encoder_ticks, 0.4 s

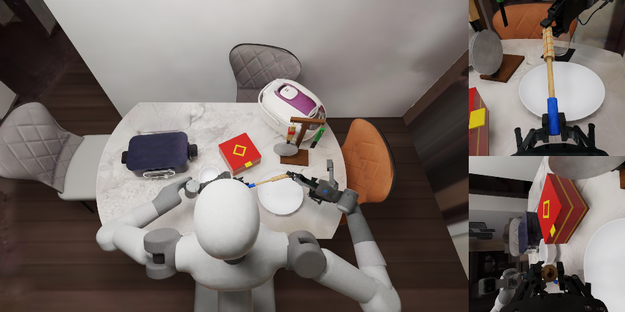R joints -47 57 33 -112 127 49 9, 357 -255 169, 57 77 -27, 0 -33 -94, 20. L joints -33 49 67 -113 -44 7 -23, 324 -58 110, 17 -95 -27, -98 -18 1, 14. Camera -95 -10 1202, 47 1 -88, 0 -100 -1
1509,2697,2428,768,3494,2601,2152,20,1670,2609,2808,765,1553,2129,1781,14

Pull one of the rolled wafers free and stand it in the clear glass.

1497,2719,2463,811,3502,2633,2180,12,1687,2648,2806,767,1553,2092,1761,0
